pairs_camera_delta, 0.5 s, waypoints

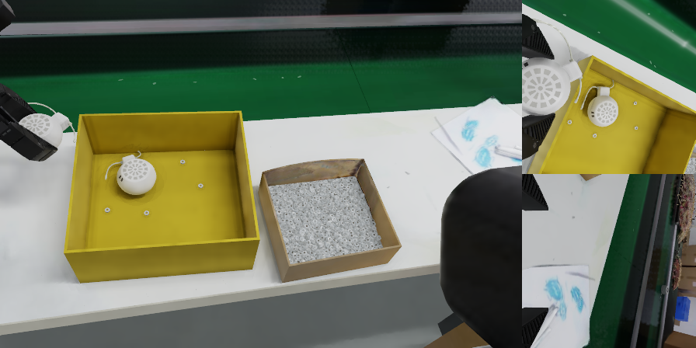R 478 -8 784, -52 -27 81, 82 -40 39, 108. L -332 -55 695, 27 40 87, 54 69 -48, 65. Camera 712, 12 -56 -82

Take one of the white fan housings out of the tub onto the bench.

L: position x=-40 y=+18 z=+45 rotation rx=+0.7 ry=-2.9 rz=-4.2 grip=-15
